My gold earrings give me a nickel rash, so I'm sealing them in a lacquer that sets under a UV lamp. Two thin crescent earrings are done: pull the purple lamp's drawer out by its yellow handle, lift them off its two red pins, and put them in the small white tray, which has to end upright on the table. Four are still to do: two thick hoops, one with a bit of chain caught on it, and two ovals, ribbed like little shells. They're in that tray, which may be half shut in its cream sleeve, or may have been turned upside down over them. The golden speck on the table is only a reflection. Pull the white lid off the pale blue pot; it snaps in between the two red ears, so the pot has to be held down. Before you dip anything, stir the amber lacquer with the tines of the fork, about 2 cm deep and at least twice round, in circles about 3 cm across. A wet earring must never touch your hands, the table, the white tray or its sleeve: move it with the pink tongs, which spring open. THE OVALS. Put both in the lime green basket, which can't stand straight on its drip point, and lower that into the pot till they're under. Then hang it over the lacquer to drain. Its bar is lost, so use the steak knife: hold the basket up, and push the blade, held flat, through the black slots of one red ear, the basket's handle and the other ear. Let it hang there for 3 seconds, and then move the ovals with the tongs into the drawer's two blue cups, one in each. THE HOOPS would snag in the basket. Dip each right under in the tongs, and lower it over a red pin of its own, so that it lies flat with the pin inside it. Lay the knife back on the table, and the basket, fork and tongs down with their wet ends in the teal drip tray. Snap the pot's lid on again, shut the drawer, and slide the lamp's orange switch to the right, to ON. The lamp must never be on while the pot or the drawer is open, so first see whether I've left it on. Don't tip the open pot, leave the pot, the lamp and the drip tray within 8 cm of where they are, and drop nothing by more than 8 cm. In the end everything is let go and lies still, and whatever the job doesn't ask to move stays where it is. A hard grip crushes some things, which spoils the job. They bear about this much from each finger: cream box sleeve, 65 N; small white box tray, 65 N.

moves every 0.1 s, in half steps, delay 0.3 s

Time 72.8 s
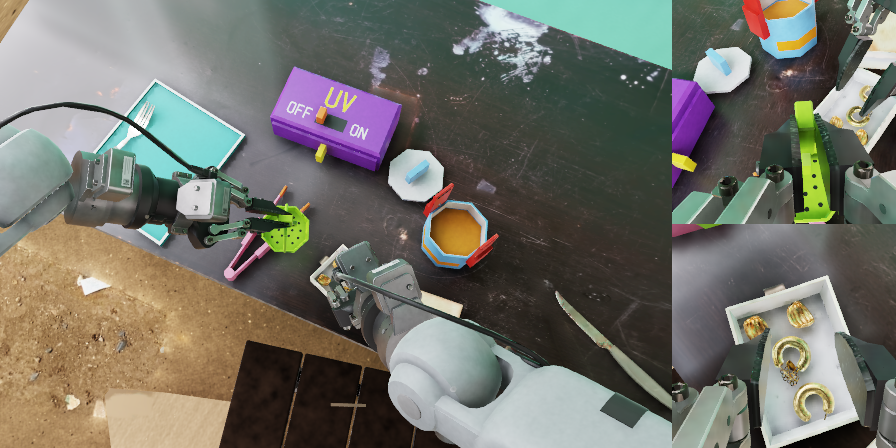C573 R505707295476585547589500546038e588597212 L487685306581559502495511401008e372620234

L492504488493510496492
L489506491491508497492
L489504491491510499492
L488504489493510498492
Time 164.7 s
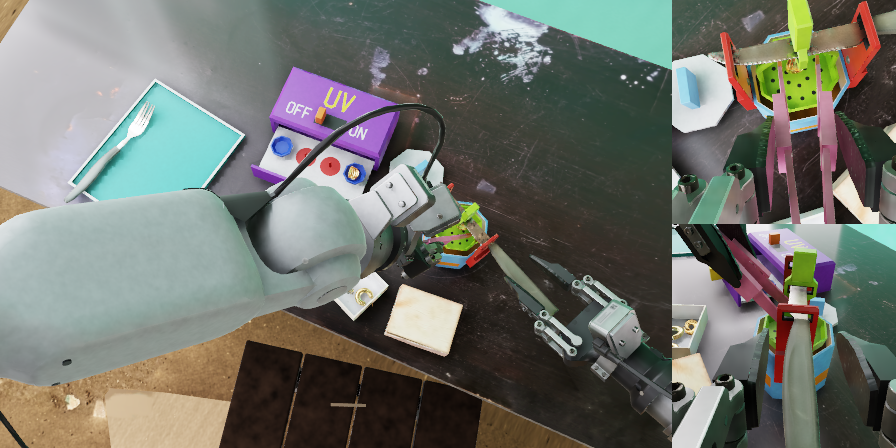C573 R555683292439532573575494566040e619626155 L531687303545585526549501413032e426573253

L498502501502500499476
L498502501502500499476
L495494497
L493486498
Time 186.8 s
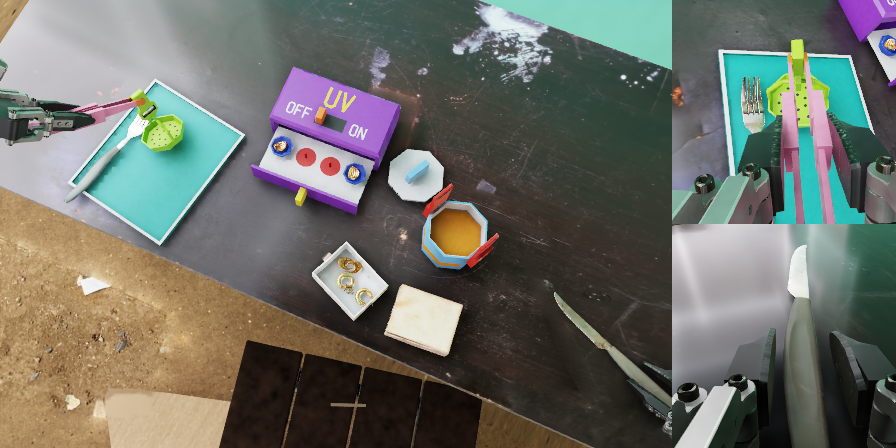C573 R601713264433534566571500571032e617637149 L421686342564569533571464440022e373595235

L503496503
L503496503
L502496501
hold
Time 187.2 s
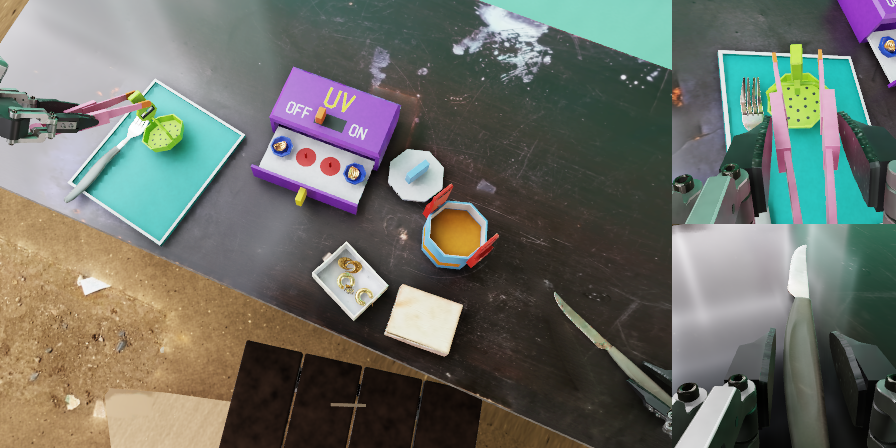C573 R601713264433534566571500571032e617637149 L421686343564569533571463440034e374594235

hold
hold
hold
R495472504 L483484484
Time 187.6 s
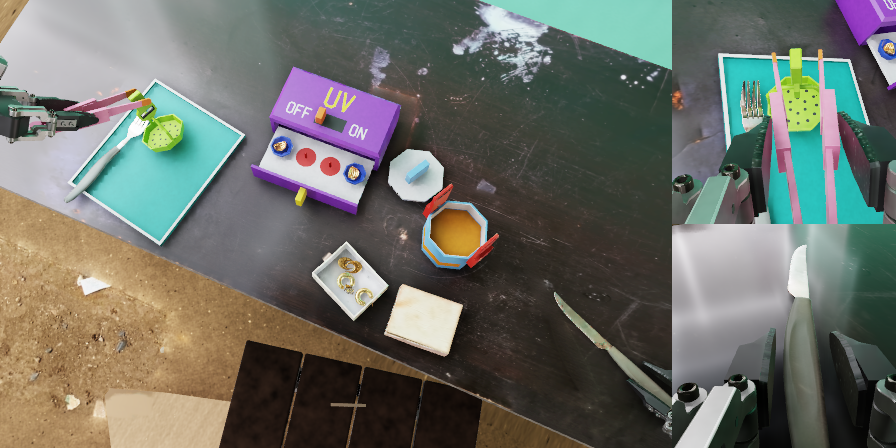C573 R601713264433534566571500571032e617637149 L421686343564569534571463440034e374594235

R490442507 L463466469500502500500
R472430519499498496528 L473456475503510503500
R456438528498498494528 L497460484506520505500
R443444532499496498521 L514460490506522505500
R444446528499496498506 L520478490507522508500
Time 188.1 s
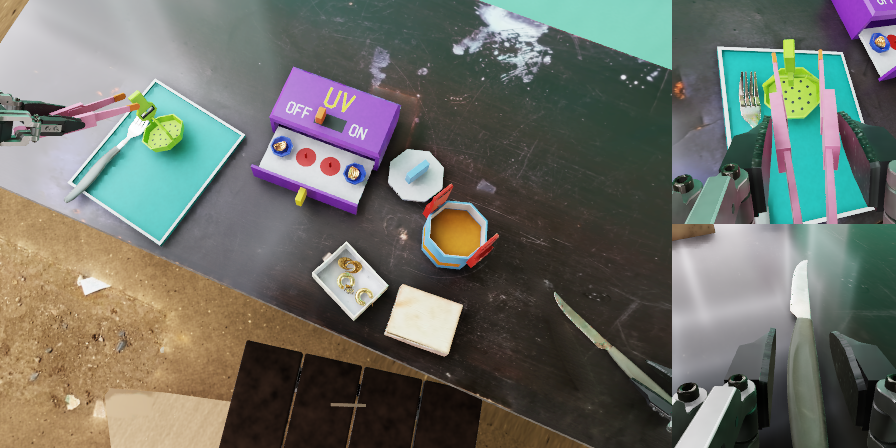C573 R600708264434536566571501570036e618634147 L418682339564569532570464438034e371592232

R448446528499496496500 L533492486507522508500
R451444530499496496500 L544500480506524506500
R449446532499498496500 L547504477506524506500
R449446530498498494500e500498500 L549506477506524506500
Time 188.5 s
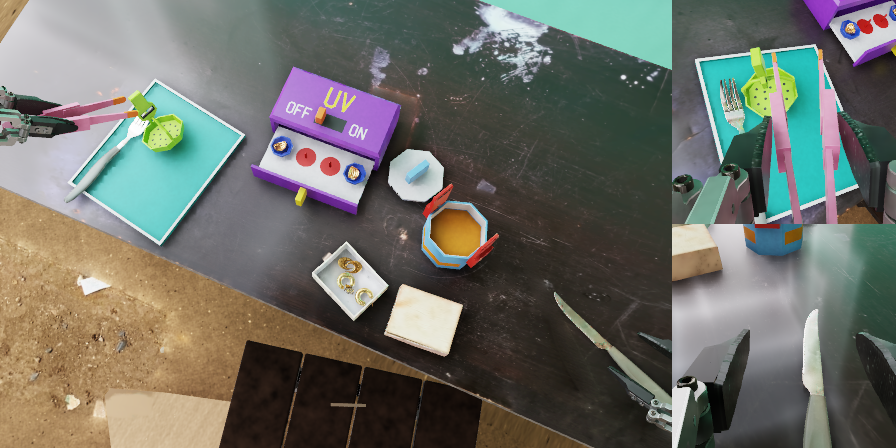C573 R590699270434539564570501572060e619629145 L421676336566571525561469427034e373589233

R448446528499496496500e499502502 L551506476504524507500e509502510
R447444531499496498500 L549508477504526507500e509504510
R444450530499496496500 L554504477506526506500
R445444531499498496500 L554506477506524506500
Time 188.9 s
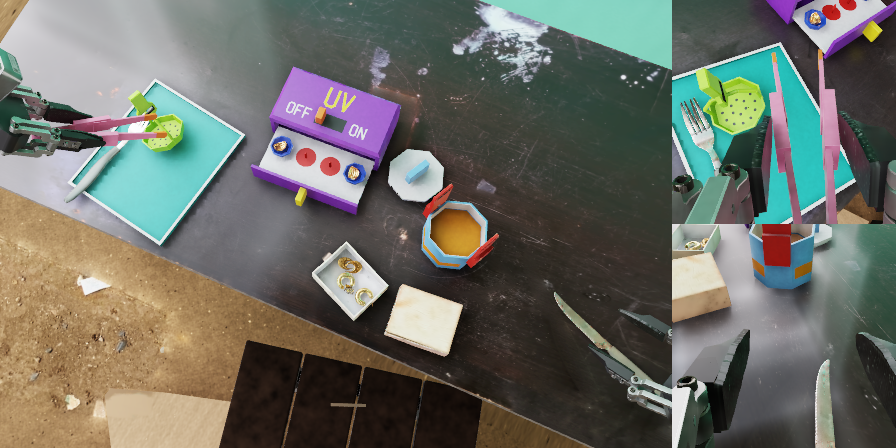C573 R581689276435544562569501572060e620627145 L430677331566574516549475416034e376587235

R466464519 L561506473506528506500
R485482507 L564508470509532508500
L550506479506522506500
L549506477506522506500
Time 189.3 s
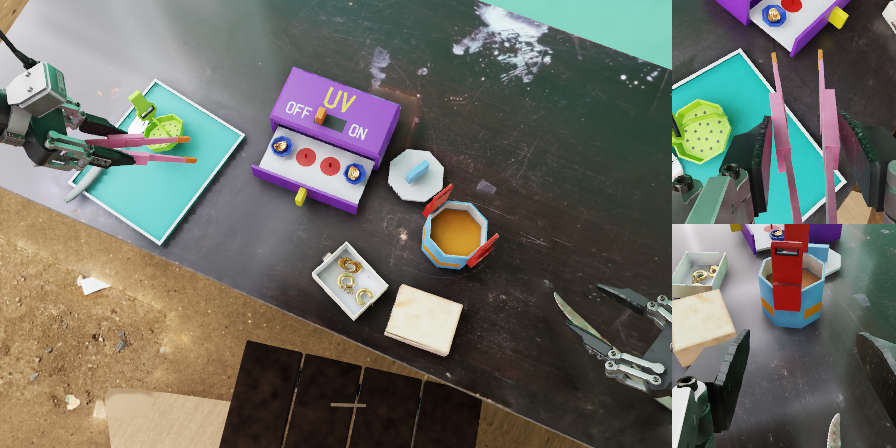C573 R571681281435546560568501573060e620627148 L440679327564577508534481408034e379587237

L557508474509528508500e522502516
L550504479506524505500e517504514
L554504477504524505500
L555510475507528508500
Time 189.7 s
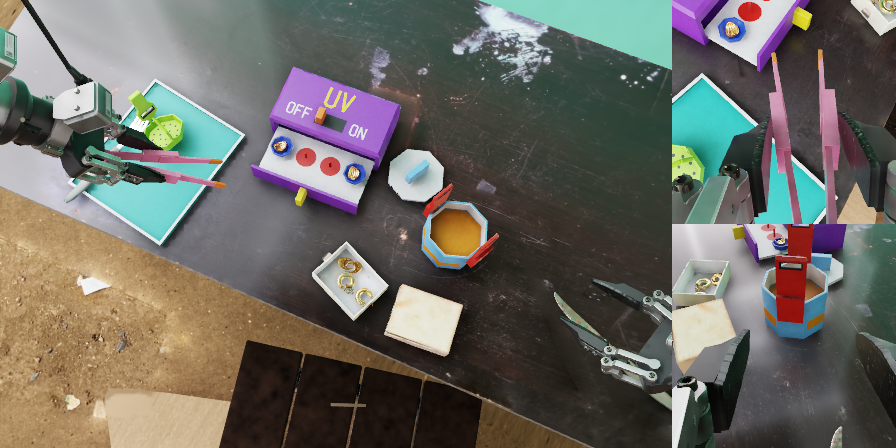C573 R570679282435546560568501574060e620627148 L450681322560580500518487402034e383585241

L550506479506524506500
L549506477506524506500
L554510473507528508500
L551506474504522505500e524504516
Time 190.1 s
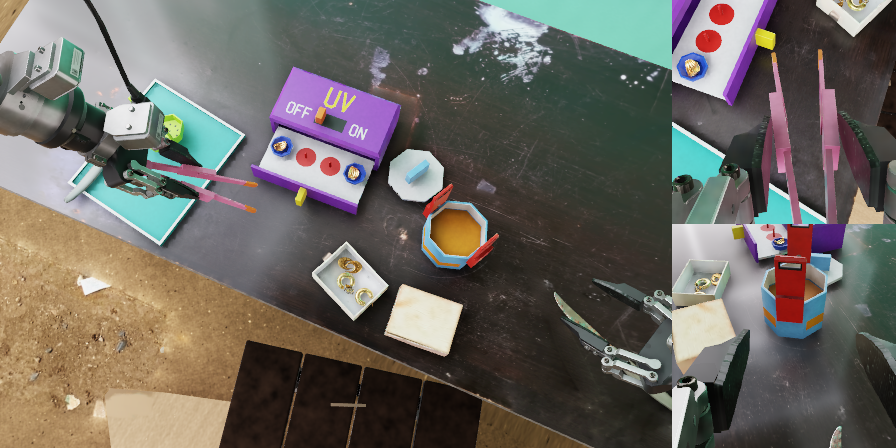C573 R570679282435546560568500573060e620627148 L461682317556583493500491400034e389584244

L549506477506524505500e524506516
L555510475507528508500
L551506476504522507500
L553504475506524505500
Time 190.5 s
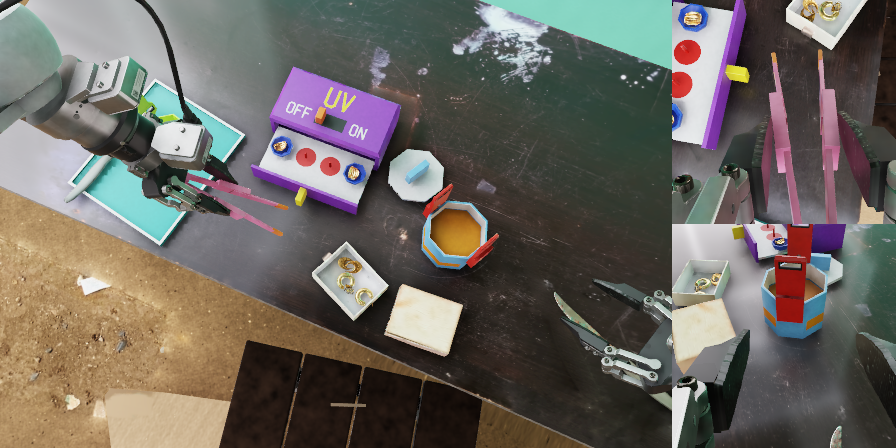C573 R570679282435546560568500573060e620627148 L470683312550586488484495401034e395583247

L553510475509528508500
L549506477506524506500
L551506476504524505500e536506514
L552510478507528508500e543508516
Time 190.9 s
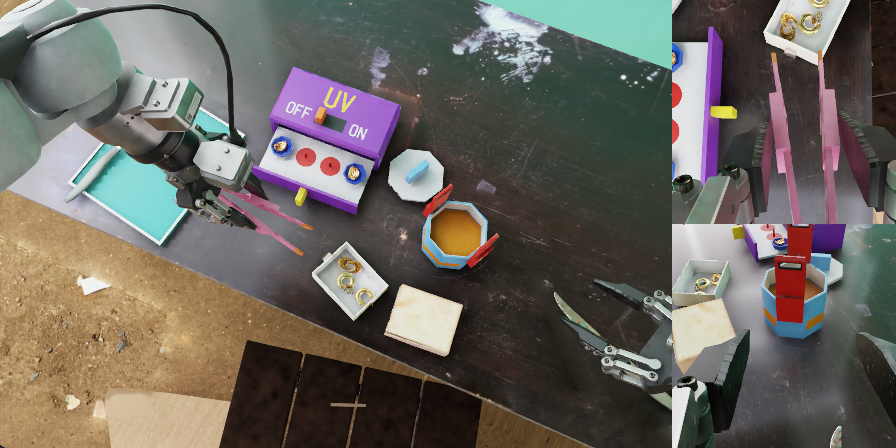C573 R570679282435546560568500573060e620627148 L478685308544588484470498405034e401583250

L554506477506522505500
L546502480506520505500
L535506485506520505500
L541506483504520505500
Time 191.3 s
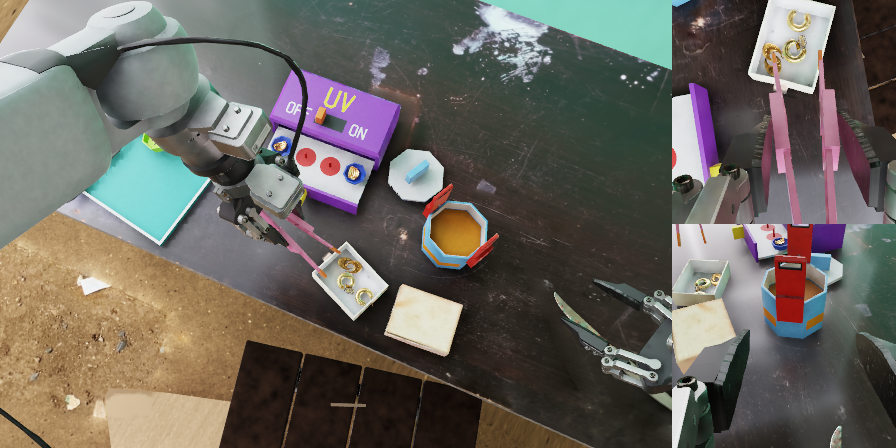C573 R570679282435546560568500573060e620627148 L490687303535591480451499413034e411583254

L532504488504514505500
L519502494502508501500
L511508497502506499500
L508514498502504501500
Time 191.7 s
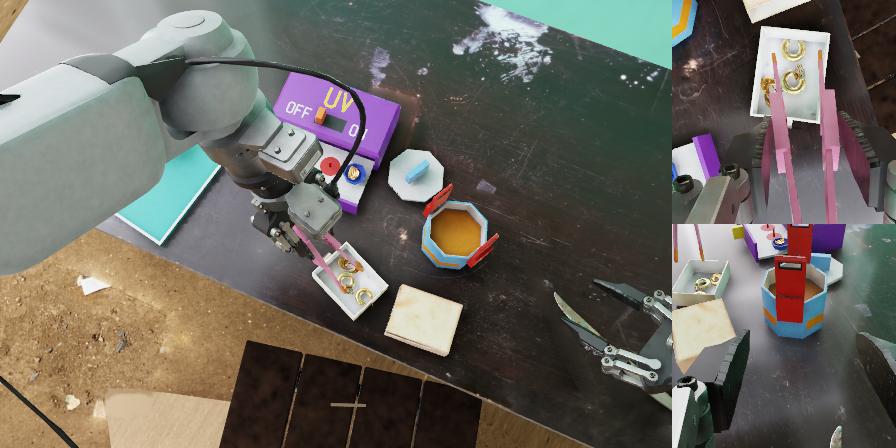C573 R570679282435546560568500573060e620627148 L497688299529593478440500420034e418582255

L510516497502504501500
L510512497501504502500
L510514497501504502500
L510514497502504501500
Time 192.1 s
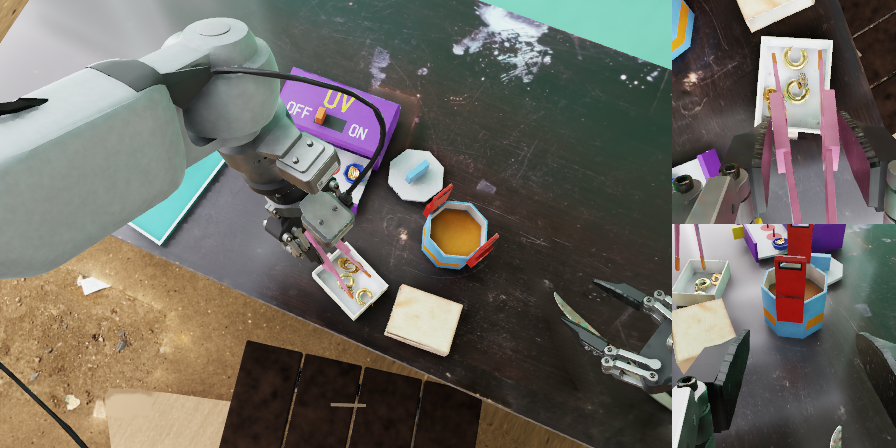C573 R570679282435546560568500573060e620627148 L500689298527594478437501423034e421582256

L508512498502504501500
L504508499
L502504499
hold
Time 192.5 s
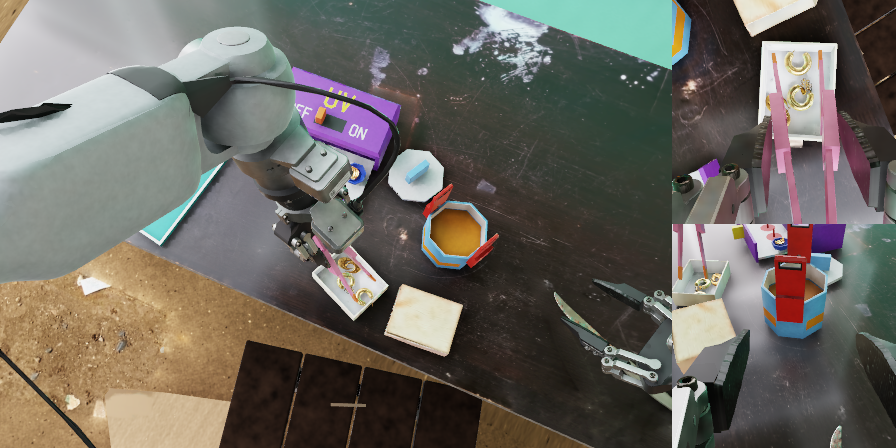C573 R570679282435546560568500573060e620627148 L501691297526594479435501424034e423583256

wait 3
L499510502499500498500
L496518501
L496524501
L498522501
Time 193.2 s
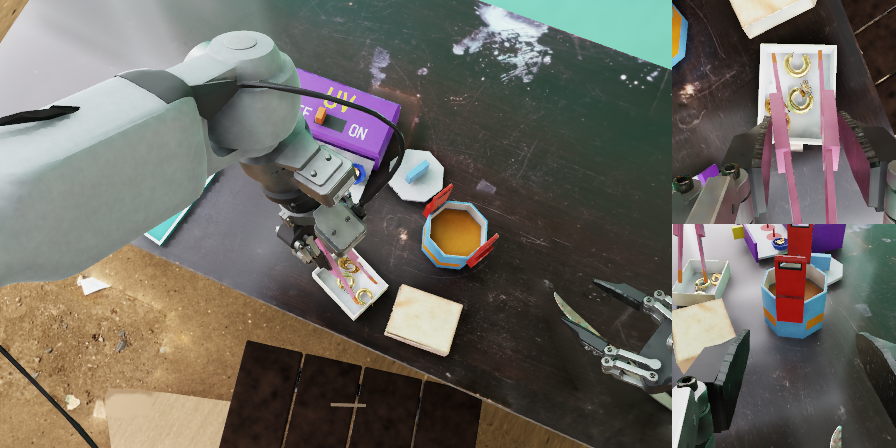C573 R570679282435546560568500573060e620627148 L502692297525594478434500425034e424583257

L498514501
L498512501
L501512502
L501514502
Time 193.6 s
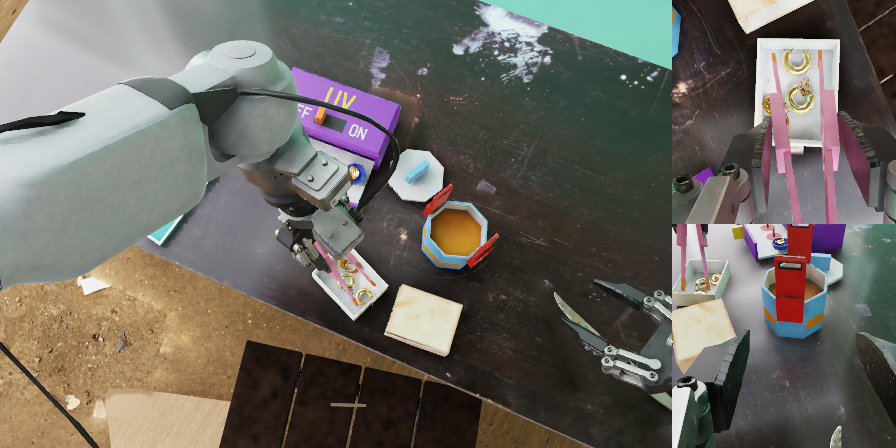C573 R570679282435546560568500573060e620626148 L502696297526594478434501425034e424586257

L501514502
L500512500
L500510500
L502504499498500501465
